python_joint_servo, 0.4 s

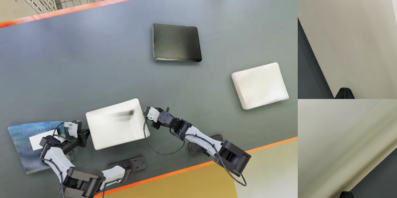R joints 44 92 33 17 -13 0, 249 63 52, 36 66 -66, 80 -58 -16, 0. L joints 51 116 71 -71 38 76, 243 370 51, 27 -65 -71, -35 -75 56, 0. Camera 338 123 1106, -1 -9 -100, -24 -97 9
right.servo_j([0.764, 1.608, 0.575, 0.293, -0.233, -0.002])
right.gripper.move(0.000)
left.servo_j([0.897, 2.022, 1.236, -1.236, 0.659, 1.325])
left.gripper.move(0.000)

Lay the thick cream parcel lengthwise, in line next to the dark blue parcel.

right.servo_j([0.699, 1.539, 0.485, 0.297, -0.249, 0.002])
left.servo_j([0.942, 1.978, 1.300, -1.356, 0.641, 1.346])
